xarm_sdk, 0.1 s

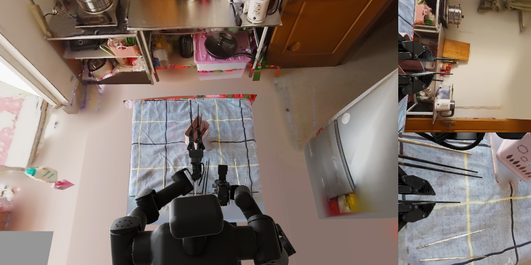R 292 -139 51, 40 -2 -91, -7 -100 0, 16. L 556 -4 174, 98 2 21, 0 -100 7, 24. Camera 38 -23 1377, 39 0 -92, -3 -100 -1
right.set_servo_cartesian([292.1, -139.3, 50.6, -179.8, -23.8, -4.1])
right.set_gripper_position(122)
left.set_servo_cartesian([555.7, -4.1, 174.0, 18.3, -77.3, 162.4])
left.set_gripper_position(187)

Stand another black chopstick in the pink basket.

right.set_servo_cartesian([292.2, -139.3, 50.8, -179.8, -23.9, -4.0])
right.set_gripper_position(127)
left.set_servo_cartesian([541.9, -6.3, 192.9, 17.8, -78.7, 162.4])
left.set_gripper_position(199)
